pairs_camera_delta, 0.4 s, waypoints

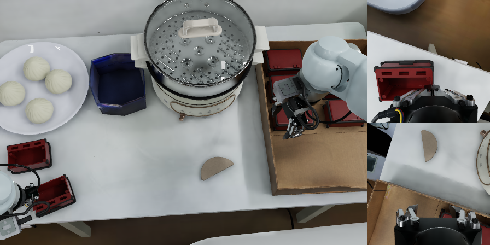R 246 10 1040, -11 43 90, -32 -87 38, 67. L -400 201 1056, -9 21 97, -91 37 -16, 3. Camera 1094, 0 -39 -92

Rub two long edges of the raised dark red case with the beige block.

R: position x=-103 y=+62 z=+34 rotation rx=-6.9 ry=-17.9 rz=+0.4 grip=-4 | L: position x=+57 y=-37 z=-55 rotation rx=-6.3 ry=+4.3 rz=-8.4 grip=-3
